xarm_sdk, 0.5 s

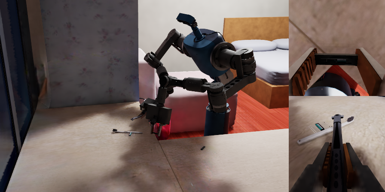R 452 20 59, 84 41 -35, 43 -90 -1, 11. L 448 253 57, 23 17 -96, 58 -81 0, 39. Camera 1032 1677 835, -32 -88 -34, -94 34 0
right.set_servo_cartesian([452.2, 19.9, 58.8, -177.6, -69.7, 23.4])
right.set_gripper_position(141)
left.set_servo_cartesian([447.8, 253.2, 56.9, -179.8, -16.3, 35.4])
left.set_gripper_position(484)

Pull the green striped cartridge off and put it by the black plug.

right.set_servo_cartesian([486.9, -53.6, 43.0, -177.5, -66.1, 3.5])
right.set_gripper_position(0)
left.set_servo_cartesian([346.7, 328.6, 50.9, -179.9, -8.4, 39.6])
left.set_gripper_position(0)
